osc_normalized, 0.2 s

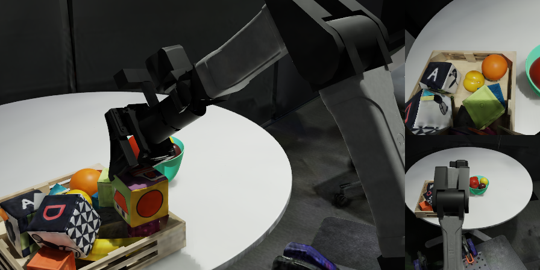R 518 -165 135, 78 3 -62, -16 -95 -25, 65. Camera 41 496 577, 40 -81 -42, -90 -44 0

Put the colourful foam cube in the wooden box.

[-0.003, 0.000, -0.008, 0.000, 0.000, 0.000, -0.65]
